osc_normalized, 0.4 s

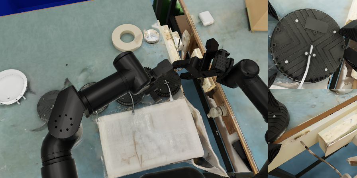R 529 -241 15, 35 47 -81, -48 -65 -59, 62. L 476 -111 -14, 10 -29 -95, -95 -30 0, 94. Camera 155 54 889, 36 -9 -93, -23 -97 0

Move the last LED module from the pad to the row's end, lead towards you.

[0.003, -0.016, 0.015, 0.000, 0.000, 0.000, -0.31, -0.005, 0.005, 0.013, 0.000, -0.001, 0.000, -1.00]
